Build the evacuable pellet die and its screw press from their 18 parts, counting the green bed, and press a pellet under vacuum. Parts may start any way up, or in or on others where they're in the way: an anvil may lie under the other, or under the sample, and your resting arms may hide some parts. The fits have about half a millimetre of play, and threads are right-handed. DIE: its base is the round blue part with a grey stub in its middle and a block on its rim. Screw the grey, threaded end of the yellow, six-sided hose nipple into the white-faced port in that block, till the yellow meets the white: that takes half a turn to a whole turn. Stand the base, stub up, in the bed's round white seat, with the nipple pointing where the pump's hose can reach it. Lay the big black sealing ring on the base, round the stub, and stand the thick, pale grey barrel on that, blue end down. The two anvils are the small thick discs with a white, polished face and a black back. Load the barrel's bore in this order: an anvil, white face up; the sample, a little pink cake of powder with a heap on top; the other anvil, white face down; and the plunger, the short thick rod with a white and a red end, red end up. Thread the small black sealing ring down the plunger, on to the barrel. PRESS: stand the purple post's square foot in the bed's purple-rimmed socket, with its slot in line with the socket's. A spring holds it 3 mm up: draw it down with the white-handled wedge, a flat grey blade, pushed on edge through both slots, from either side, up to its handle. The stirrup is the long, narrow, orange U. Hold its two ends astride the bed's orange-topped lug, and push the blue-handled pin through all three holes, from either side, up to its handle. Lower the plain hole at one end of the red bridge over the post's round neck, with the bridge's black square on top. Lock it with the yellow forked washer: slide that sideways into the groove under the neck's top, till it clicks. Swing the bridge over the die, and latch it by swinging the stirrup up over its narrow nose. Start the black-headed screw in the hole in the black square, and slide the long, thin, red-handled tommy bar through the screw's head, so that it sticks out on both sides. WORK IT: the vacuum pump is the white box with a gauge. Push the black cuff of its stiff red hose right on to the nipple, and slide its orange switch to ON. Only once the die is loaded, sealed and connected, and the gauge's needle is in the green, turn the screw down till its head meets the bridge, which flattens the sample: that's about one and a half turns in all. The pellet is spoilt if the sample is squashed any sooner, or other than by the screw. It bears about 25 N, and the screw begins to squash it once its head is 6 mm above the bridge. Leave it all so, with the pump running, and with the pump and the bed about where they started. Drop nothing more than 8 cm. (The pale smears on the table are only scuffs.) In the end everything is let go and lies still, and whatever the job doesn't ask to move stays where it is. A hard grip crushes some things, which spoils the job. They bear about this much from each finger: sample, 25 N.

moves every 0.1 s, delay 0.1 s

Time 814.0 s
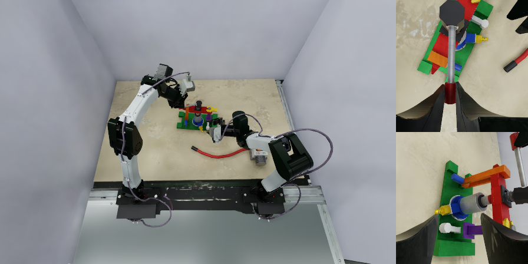C561 R506709375408528527500430572055 L478692398563575519531499405015

L504495502501502497500
L503495503501501497500
L503495503
L503496502
L503496502
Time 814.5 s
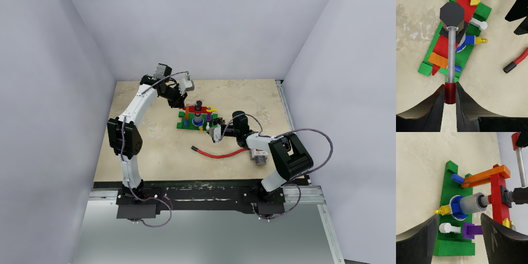C561 R506709375408528527500430572055 L478692398565574519530499405015

L503496502
L503497502
L503496502
L503497502
L503497502
L503497502
L503497502
L503497502
L503497502
L503497502
L502496501501501496500
L502495501502501494500
L503493501502501492500
L505493500503501491500
L505492500503501492500
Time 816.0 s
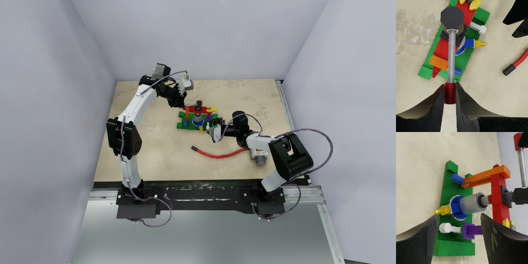C561 R506709375408528527500430572055 L479690399569570519528499404015

L503493499502500493500
L502495498501500494500
L501497498500499495500
L501497498500499496500
L501497498499499496500
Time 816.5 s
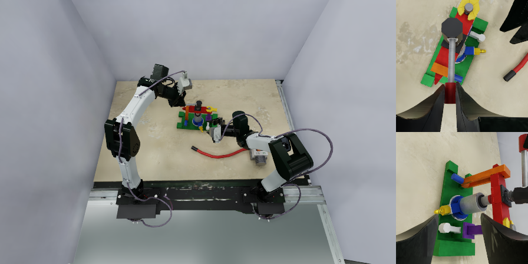C561 R506709375408528527500430572055 L480689399573565521527500404015

L501497498499499497500
L500498498499499497500
L500499497
L500499497
L499499497
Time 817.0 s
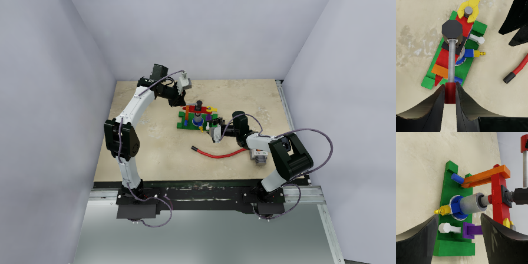C561 R506709375408528527500430572055 L480688399575563521526500404015

L499500497
L499500497
L499500497
L499500497
L499500497
L499500497
L499500497
L499500497
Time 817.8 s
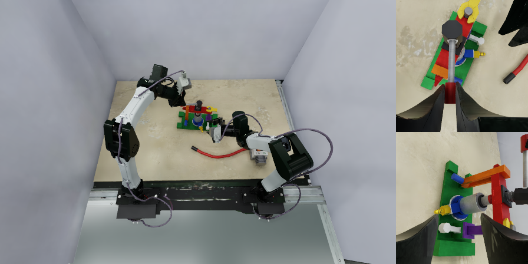C561 R506709375408528527500430572055 L480688399575562521527500404015

L500499498
L500499498
L500499498
L502500499
L504501500500500499500
L505501501
